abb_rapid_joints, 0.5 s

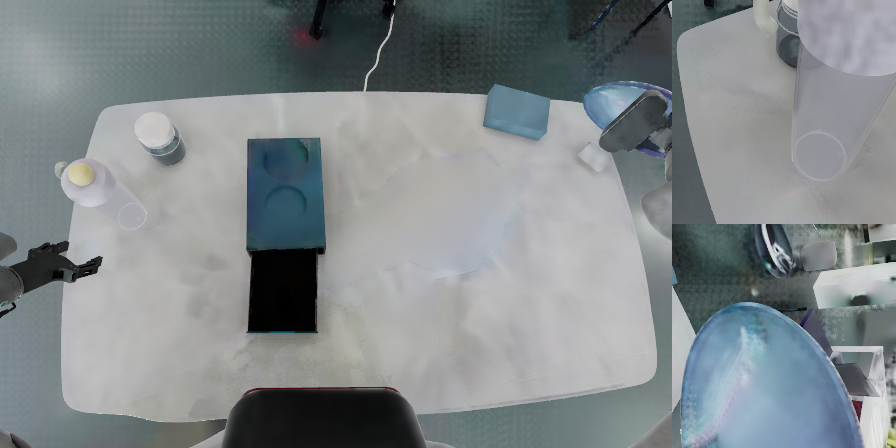R joints 36 57 -128 -55 -152 -33 165, 553 -649 267, 71 -56 -43, 34 -27 90, 7. L joints -3 -103 44 90 127 97 -126, 322 410 90, 50 -24 -83, -41 -91 2, 64. Camera 150 0 853, 29 -7 -95, -1 -100 7
T_ROB_R: MoveAbsJ [35.9,57.3,-128.1,-55.0,-151.7,-32.8,165.5], vmax, fine, tool0;
T_ROB_R: g_MoveTo 6.7;
T_ROB_L: MoveAbsJ [-3.1,-103.0,43.8,90.0,127.1,97.1,-125.9], vmax, fine, tool0;
T_ROB_L: g_MoveTo 64.2;

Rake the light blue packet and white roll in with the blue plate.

T_ROB_R: MoveAbsJ [36.0,57.3,-127.9,-54.9,-152.2,-32.6,165.6], vmax, fine, tool0;
T_ROB_R: g_MoveTo 0.0;
